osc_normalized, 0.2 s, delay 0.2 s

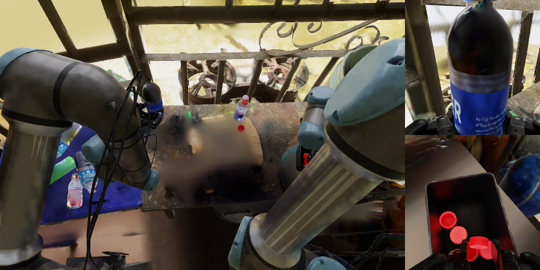R 381 -477 60, -31 -28 -91, -83 54 12, 36. L 598 138 107, 78 -50 -37, -54 -84 -1, 62. Camera 78 8 867, 46 -6 -89, -4 -100 5

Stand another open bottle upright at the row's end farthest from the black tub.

[0.001, -0.003, -0.002, 0.000, 0.000, 0.000, 0.20, -0.002, -0.001, 0.001, 0.000, 0.000, 0.000, 0.50]
